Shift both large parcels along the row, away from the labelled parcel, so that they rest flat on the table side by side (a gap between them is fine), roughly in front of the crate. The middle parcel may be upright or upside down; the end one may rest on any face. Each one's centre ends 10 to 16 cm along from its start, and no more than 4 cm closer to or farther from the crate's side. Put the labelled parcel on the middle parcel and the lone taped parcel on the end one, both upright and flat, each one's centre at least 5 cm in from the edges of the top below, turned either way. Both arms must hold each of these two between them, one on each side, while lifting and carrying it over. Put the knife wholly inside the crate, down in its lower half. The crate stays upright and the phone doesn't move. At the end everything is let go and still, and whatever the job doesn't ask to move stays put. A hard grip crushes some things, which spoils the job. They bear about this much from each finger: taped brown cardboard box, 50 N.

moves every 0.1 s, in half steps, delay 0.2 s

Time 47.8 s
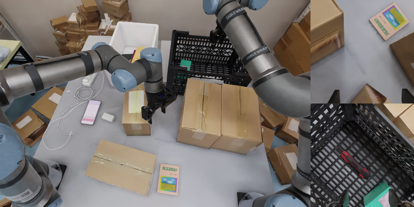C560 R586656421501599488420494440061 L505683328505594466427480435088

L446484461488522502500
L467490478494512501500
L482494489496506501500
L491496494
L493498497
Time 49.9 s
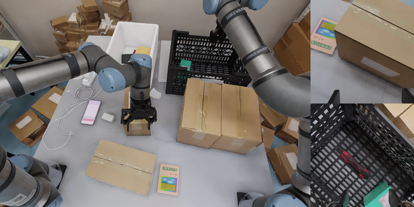C560 R586656421501599488420494440061 L485680313490587452402483490088

L459498467481556477500
L466498472484546481500
L476498480489534484500
L483500487492522489500
L491500494495512495500
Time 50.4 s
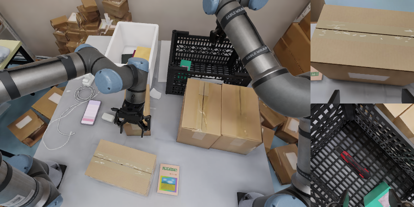C560 R586656421501599488420494440061 L478680307485584447402496522088

L495500497498506498500
hold
hold
hold
hold
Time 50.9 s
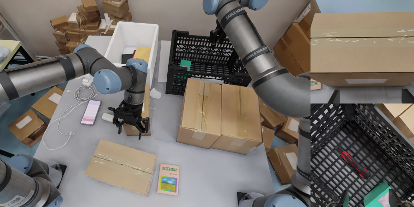C560 R586656421501599488420494440061 L476680306484583446404500529088

hold
R493498493
R472492481500504498500
R441482456499506496500
R405472426501510494500
R370462392500514490500
R345456356502518487500
R326452321504520487500
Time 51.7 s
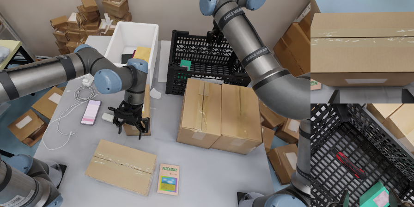C560 R580654417502599488419495442061 L476680306483583446404500529088

R365464352504516489500
R364466326506518489500
R367470301508520488500
R366474263510524486500
R398482303508520488500
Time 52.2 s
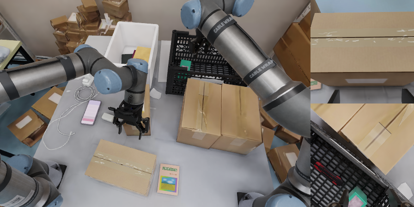C560 R555647391508599489413501450061 L477680306483583446404500529088

R411488285510522488500
R428498269510522490500
R440508247514524489500
R460510298511520492500
R476520295513520492500
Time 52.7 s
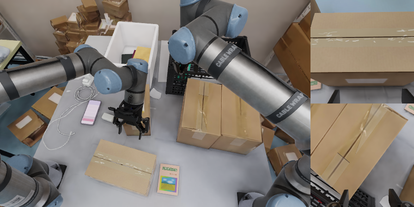C560 R541644361512599493409509460061 L477680306483583446404500529088

R495532299513520493500
R509540297515522493500
R522548303515522495500
R530554322515522495500
R535552349514518497500
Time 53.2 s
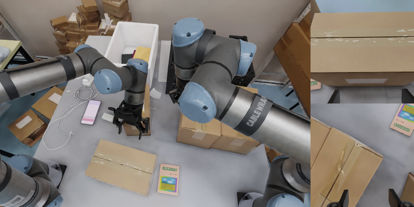C560 R537647329516599498405515471061 L477680306483583446404500529088

R533548382512514498500
R527538416508510499500
R519526448506506499500
R511516470
R505510485
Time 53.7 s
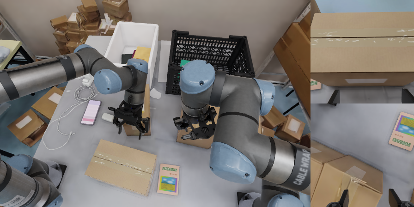C560 R541654307518598503404518481061 L476680306483583446404500529088

R503506493
R502504498
R500502498
hold
hold
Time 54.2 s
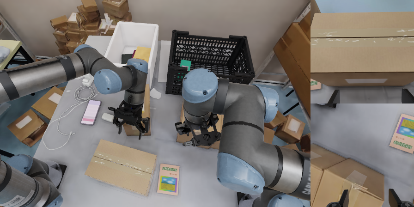C560 R543655304518598504403518482061 L476680306483583446404500529088

R492502500500502500500
R469504498504506499500
R435508492508510500500
R393514481513516502500
R352520469517520503500
R314530449521526504500
R283540429523530506500
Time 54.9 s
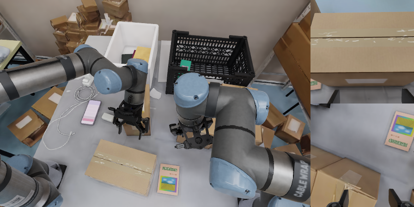C560 R534657303518598507403519487061 L476680306483583446404500529088

R260552404526534507500
R312542417521526506500
R306552398522528510500
R305560380523528512500
R296570355523530516500
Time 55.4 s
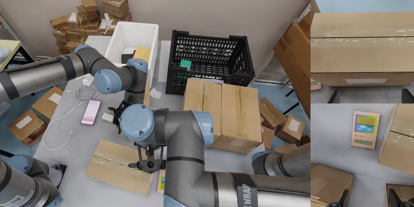C560 R503663292517597516401517504061 L476680306483583446404500529088

R339556379519524513500
R345562368519524515500
R359562366517524515500
R366564362515522515500
R384560371513520516500
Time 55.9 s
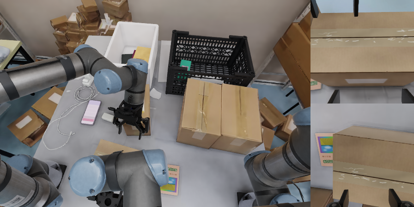C560 R479671275513596524402509518061 L476680306483583446404500529088

R412548396510516512500
R442532429508510509500
R466520458505506505500
R482510479
R490504490
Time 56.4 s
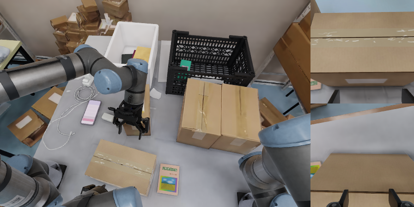C560 R463679257509595529404501527061 L476680306483583446404500529088

R493502497
R496500499
hold
hold
hold
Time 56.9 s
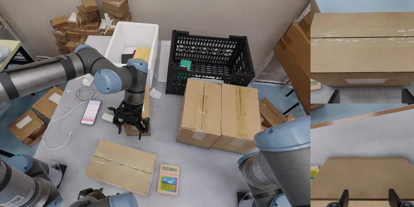C560 R462680255509595530404500528061 L476680306483583446404500529088

hold
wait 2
R503512506500500498526 L499512496
R504522509500500498526 L498522490
R504524509498500500526 L498524490
R504534511498500500526 L495532487
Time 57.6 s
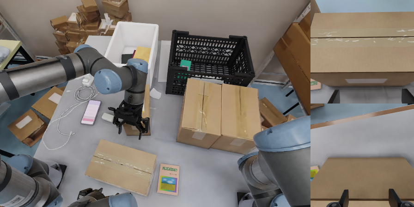C560 R461680256509595530404500528061 L476680306483583446404500529088

R504538511500500500511 L495536487
R504542511 L495542485
R504536509 L496536489
R504536509 L498536488
R503536507 L498536490
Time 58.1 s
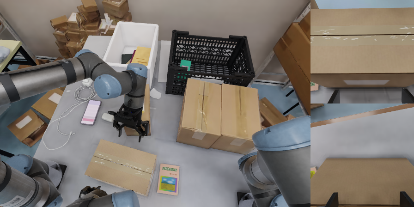C560 R462685257509595530404500528087 L476684305484583447404500529088

R503538507 L499538492
R503538507 L499538492
R501528506 L499530494
R501526506 L499528494
R501524504 L499526494
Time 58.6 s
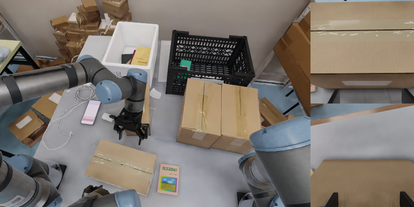C560 R462690258509595530404500528087 L476690303484583447404500529088

R503526504 L499526494
R503526504 L499526496
R503524504 L499524496
R503522504 L499522496
R501520504 L499520496
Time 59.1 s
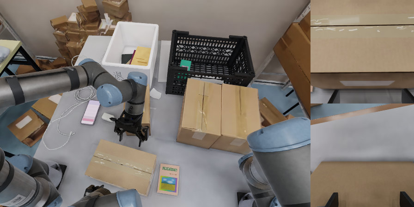C560 R463694259509595530404500528087 L475694303484583447404500529088

R501518504 L499518494
R501516506 L499516492
R503514507 L497514493
R503512507 L496512491
R503510507 L496510491
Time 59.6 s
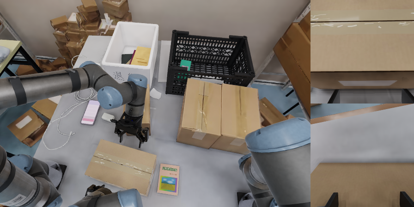C560 R463696260509595530404500528087 L475696302484583447404500529088

R503508507 L498508490
R503508507 L499508492
R503508507 L499506492
R503506507 L499506492
R503506507 L499504492
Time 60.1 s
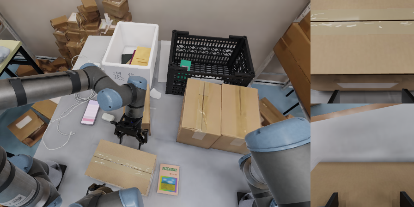C560 R463697261509595530404500528087 L475697301483583447404500529088

R503504507 L499504492
R503504507 L499502492
R503502507 L499502492
R503502507 L498500490
R503500507 L498500490
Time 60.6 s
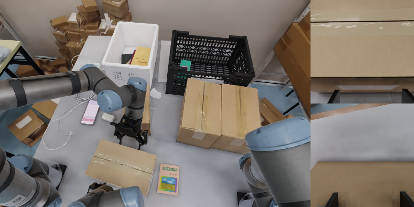C560 R463698262509595530404500528087 L475698300483583446404500529088

R501500508 L499500492
R501500506 L499500494
R501500504 L499500496
hold
hold
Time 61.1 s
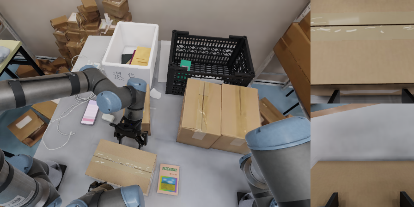C560 R464698262509595530404500528087 L474698299483583447404500529088

hold
R503498504 L499500496
R503498506 L497500494
R503498506 L497500494
R503498506 L497500494
R501500506 L497500494
R501500506 L497500494
R501500506 L497500494
R503500506 L499500496
R503500507 L499500496
R503500507 L499500496
R503500507 L499500496
R503498507 L499500496
R503498507 L499500496
R501498506 L497500496
R501500506 L497500496
R501500506 L497502496
R503490507 L497490494
R503478507 L497480494
R506468509 L499470494498498500500
R508458511 L501460496
R508460511500498500500 L501462496
R512458512 L504462499498496500500
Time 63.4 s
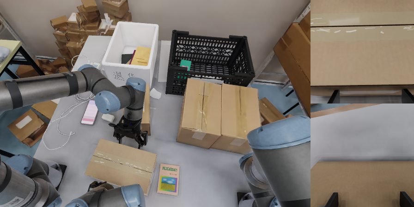C560 R464696262509595529404500528087 L474696299484583447404500529088

R517458513500496500500 L508460500
R521458514 L511460502498494500500
R519464515502496500500 L511466502
R523464516502494500500 L511466504498494500500
R525464516502494500500 L513464504498494500500
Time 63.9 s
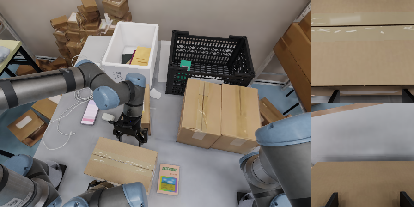C560 R465691263508595529404500526087 L476690299485583447404500527088

R528462517502494500500 L513462506498492500500
R525464516502494500500 L513464504498494500500
R525464516502494500500 L513464504498494500500
R526462518502494500500 L515462505498494500500
R528462517502494500500 L515462505498492502500
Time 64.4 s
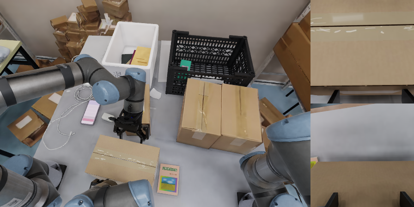C560 R469685264507595529403500523087 L478685301487583446403500524088

R526464518 L513464504498494502500
R526464518502494500500 L515464505498492502500
R526462518502494500500 L515462505498492500500
R528462517502494500500 L515462505498492500500
R525464516502494500500 L515466503498494500500
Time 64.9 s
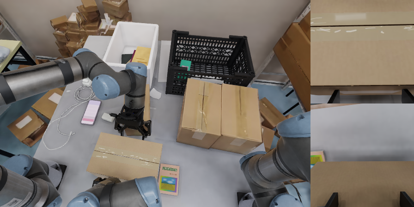C560 R472680265506595529402500520087 L480680302489583446402500521088

R525464516502494500500 L515464503498494500500
R526462518502494500500 L515462503498494500500
R528460517502494500500 L515460505498492500500
R526464518502494500500 L515464503498494500500
R526464518502494500500 L515464503498494500500
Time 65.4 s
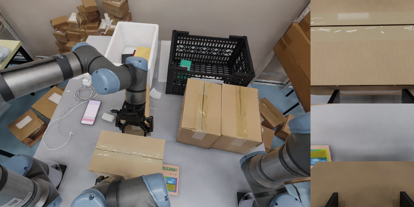C560 R476675266505595529401500517087 L482675303491583445401500517088

R526464518502494500500 L515464505498494500500
R526462518502494500500 L515462505498492500500
R523464516502494500500 L515466503498494500500
R526462518502494500500 L515464503498492500500
R526462518502494500500 L515464505498492500500
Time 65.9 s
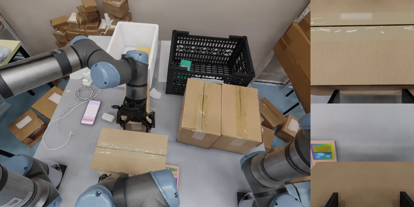C560 R480669267504595529401500513087 L485669305493583445401500513088

R528460517502494500500 L517462505498492500500
R523464516502494500500 L515466503498494502500
R525464516502494502500 L515466503498494502500
R526462518502494502500 L517464505498494502500
R526460518502494500500 L517464505498494500500
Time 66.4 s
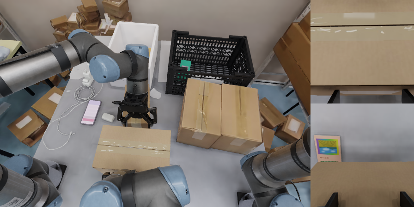C560 R483664268503595530400500510087 L487664306495583445401501510088

R523464516502494500500 L517466503498494500500
R523464516502494500500 L517466503498494500500
R523462516502494500500 L515464503498492500500
R526460518502494502500 L517464503498492500500
R523462516502494502500 L515466503498494500500
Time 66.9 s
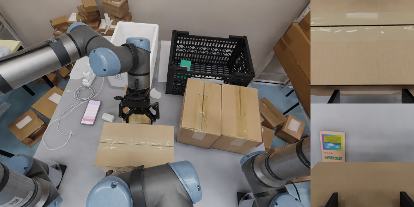C560 R487659270502595530400501506087 L489658307497584445400500507088

R523460516502494502500 L517466503498494500500
R524460518502494502500 L517464505498494500500
R526458518502494500500 L517462505498492500500
R523462516502494500500 L515466503498494500500
R523460516502494500500 L517466503498492500500
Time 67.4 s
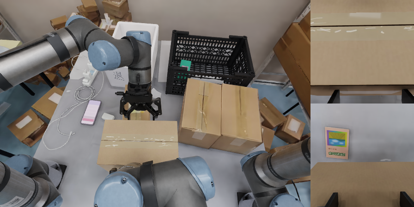C560 R490654271501595530400500503087 L491653308498584445400500503088

R523460516502494500500 L517464503496492501500
R526460518502494502500 L517464505496492501500
R521462516502494502500 L517466503496494501500
R523462516502494502500 L517466505498494500500
R523460516502494502500 L517464505498494500500
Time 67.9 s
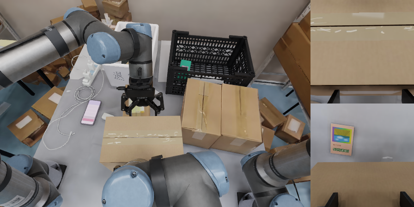C560 R494648272500595530400501500087 L494648310501583445400500500088

R521462516502494502500 L517466503498494500500
R515470514 L513474502
R510480512 L508484500
R504486509 L506492497
R502490510 L504496497
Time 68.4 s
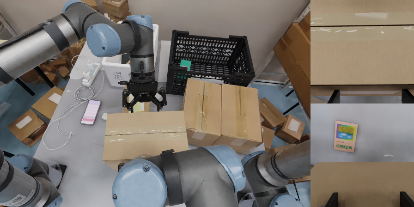C560 R497644273499595530400500496087 L496643311502583445400500497088

R500494508 L503498495
R500494508 L503498495
R500494508 L503498495
R500494508 L503500495
R500496508 L503500495
R499496506 L501500496
R499496506 L501500496
R499496506 L501500496
R499496506 L501500496
R499496506 L501500496
R499496506 L503500495
R510496512502498500500 L510500498498496500500
R521496516502494500500 L516500501498494500500
R528496519502492500500 L521500504498492500500
R537498522502490500500 L526500507498488500500
R539498523502488500500 L528500509498488500500
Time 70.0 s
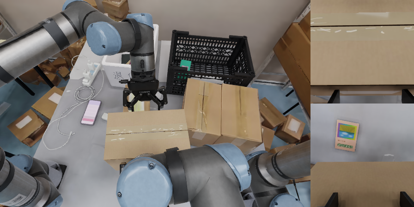C560 R499643274499595530400500495087 L497642311503583445400500495088

R543498524502488502500 L530500509498486500500
R541498525502488502500 L530500509498488500500
R541498525502488502500 L530500509498488500500
R541496525502488502500 L530498509498488500500
R542496527502488502500 L532498508498486500500
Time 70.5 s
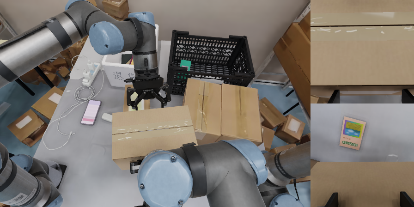C560 R505643276497596529401500489087 L500642313506583445401500489088

R539496525502488502500 L530498509498488500500
R539496525502488500500 L530500509498488498500
R539496525502488500500 L532500508498488498500
R542498527502488500500 L532500508498486498500
R539498523502488502500 L530500509498488500500
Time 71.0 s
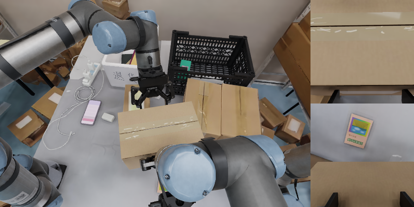C560 R511643278495595529402500482087 L504642315509583445402500483088

R539498525502488502500 L532500508500486500500
R539498525502488502500 L532500508500488500500
R539498525502488502500 L534500508500486500500
R537496524502488502500 L532498506498488498500
R539496523502488502500 L531498504498488498500
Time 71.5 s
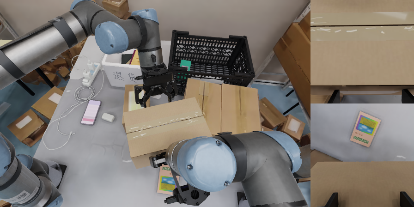C560 R518643281493595529403500476087 L508642317513583446403500476088

R539496523502488502500 L533498504498488498500
R541496523502488502500 L534498506498488498500
R537496522502488502500 L534498506498488500500
R537498524502488502500 L534500506498488500500
R539498523502488500500 L533500504498488500500
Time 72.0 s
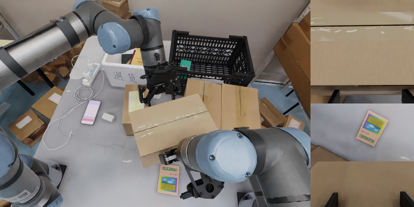C560 R524643284491595529405500470087 L512642319517583447405500470088

R539498523500486500500 L535500504498486498500
R537498522500488502500 L533500504498488498500
R539496521500488502500 L535498504498488498500
R539496521502488502500 L535498504498488498500
R539496521502488502500 L537498503500488498500
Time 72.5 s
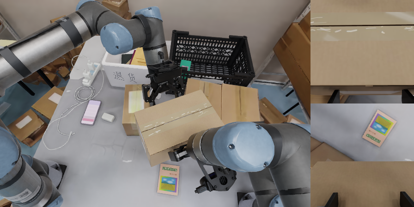C560 R531643286489595528407500463087 L516642321520583448407500463088

R536496520502488502500 L535498502500488498500
R536498520500488502500 L535498502500488500500
R537496522500488502500 L537498503498488498500
R539496521500488502500 L537498503498488498500
R536496520500488502500 L535498504498488498500
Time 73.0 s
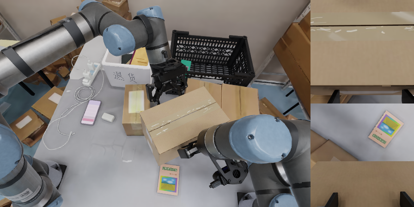C560 R537643289488595528409500457087 L520642323523583450410500457088

R536496520502488502500 L537498501498488498500
R536496520502488502500 L537498501500488498500
R539496521502486502500 L539498503500488498500
R534496520500488502500 L537500503500488498500
R537496522500488502500 L537500503498488500500
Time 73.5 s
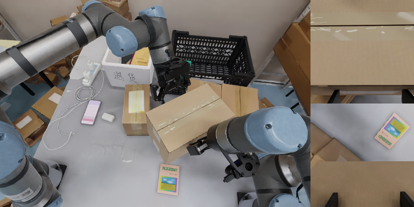C560 R543643292486595527412500452087 L524642324527583451412500452088

R537496522500488502500 L537500503498488500500
R537496522500486502500 L539498503498488498500
R534496520502488502500 L537498501498488498500
R534496520502488502500 L539498501498488498500
R536496520502488502500 L539498501500488498500
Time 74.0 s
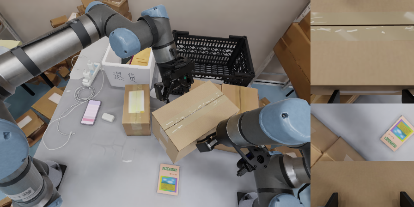C560 R550643295484595525416500446087 L528642326530583453416500446088

R537496522500486502500 L541498502500488498500
R534496520500488502500 L539498501500488498500
R534496520500486502500 L539498503500488498500
R534496520500486502500 L539498503500488498500
R537496522500486502500 L541498502498488498500
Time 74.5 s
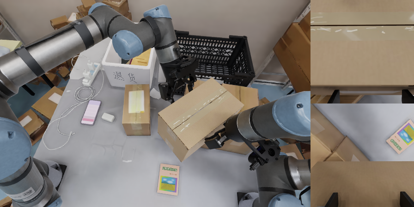C560 R556643298483595524420501440087 L533642328533583456420500440088

R534496520500488502500 L539498503498488498500
R534496520500488502500 L541498502498488498500
R534496520500488502500 L541498501500488498500
R532496520500488502500 L539498501500488498500
R530496519501488504500 L539498501500488498500
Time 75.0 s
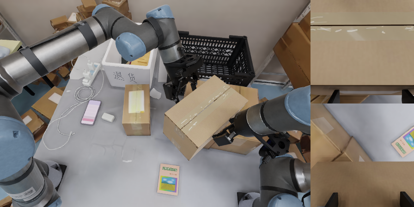C560 R563643301481595523424501435087 L537642329536583458424500435088

R523496516501490504500 L533498500500492498500
R521496514501490504500 L533498500500492498500
R519494513500492502500 L530498498500494498500
R517494513502492502500 L530498498500494498500
R516494511502492502500 L530498498500494498500
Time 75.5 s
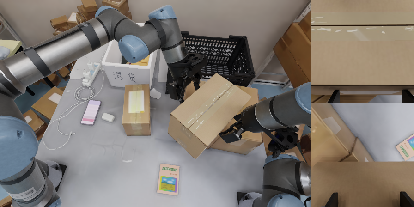C560 R567643303480595522427500432087 L540642330538583460427500431088

R514494512502492502500 L528498499500494498500
R512496512500492502500 L526498499500494498500
R510496510500494502500 L526500497
R510496508500494502500 L524500498500494498500
R505496507 L522498498
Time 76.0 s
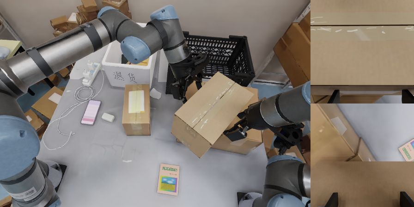C560 R571643305479595522430501429087 L543642331540583461430500429088

R503496506 L520498496
R501496506 L518498497
R501496506501496504500 L518500497498498500500
R501496506 L518500497
R501496506 L518500497498498500500
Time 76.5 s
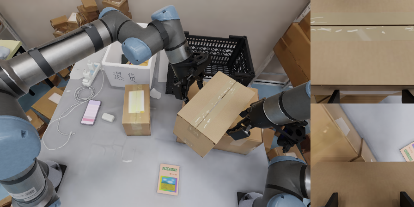C560 R573643306479595521431501428087 L544642331541583462432500427088

R499496506 L516500497
R499494506500496502500 L516500497500498498500
R499496506 L518500497
R499496506 L518500497
R499494504 L516498497500498498500
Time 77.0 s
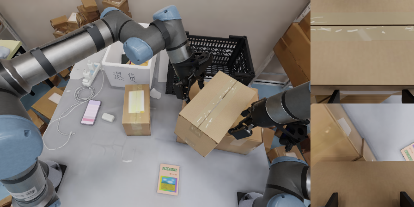C560 R574643306478595521432500427087 L545642331541583462432499426088

R499494504500496502500 L516498497
R499494504 L516498497
R499494504 L516498497500498498500
R499494506 L516498497
R497494505 L516498497
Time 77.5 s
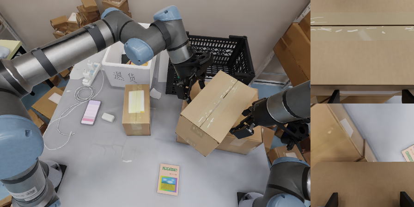C560 R575643307478595520433501426087 L546642332541583463433500426088

R495494505 L514500497
R493494503 L511500496
R493492503 L511500496
R492492501 L511498496
R490492502 L509498496
